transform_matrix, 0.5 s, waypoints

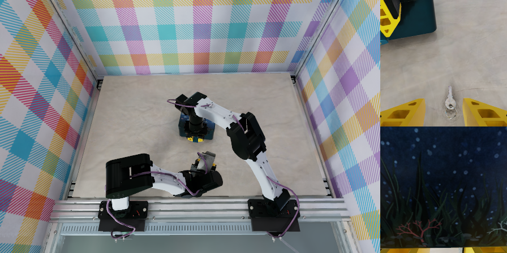R 302 4 64, -14 1 -99, -13 -99 1, 24. L 186 -43 52, 79 -28 -55, -35 -94 -2, 34. Camera -165 9 966, 51 2 -86, -1 -100 -3
right matrix: 0.981 -0.132 -0.141 0.302 -0.132 -0.991 0.011 0.004 -0.141 0.007 -0.990 0.064; gripper: 0.024
left matrix: 0.510 -0.350 0.786 0.186 -0.207 -0.937 -0.283 -0.043 0.835 -0.018 -0.550 0.052; gripper: 0.034

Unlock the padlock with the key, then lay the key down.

right matrix: 0.981 -0.132 -0.140 0.302 -0.132 -0.991 0.011 0.004 -0.141 0.007 -0.990 0.064; gripper: 0.008
left matrix: 0.517 -0.350 0.781 0.193 -0.212 -0.936 -0.279 -0.056 0.829 -0.021 -0.559 0.008; gripper: 0.033
